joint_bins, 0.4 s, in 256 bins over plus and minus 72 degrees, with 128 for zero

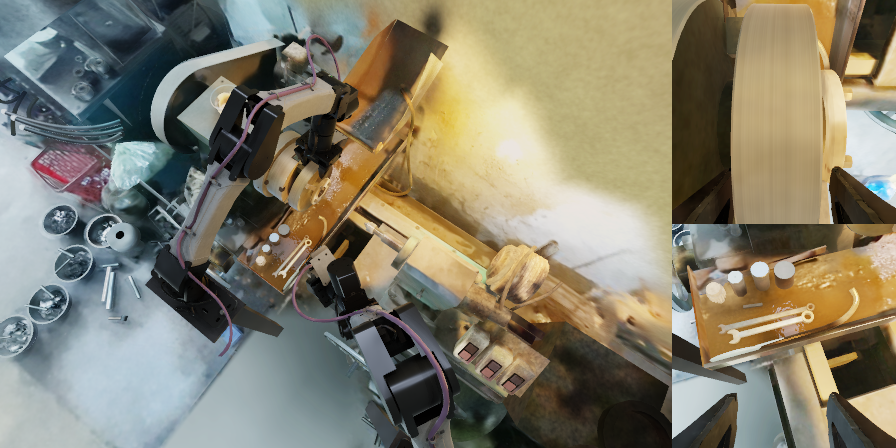R joints 61 138 58 34 -10 -9, 214 127 -80, 19 68 -71, 96 -28 0, 45. L joints -2 148 116 -75 0 -2, 412 300 -23, -29 1 -96, 1 -100 -1, 47. Camera 72 -23 819, 28 21 -94, 60 -80 0

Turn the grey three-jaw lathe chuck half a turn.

128 128 128 128 128 128 129 128 128 128 128 128 128 134
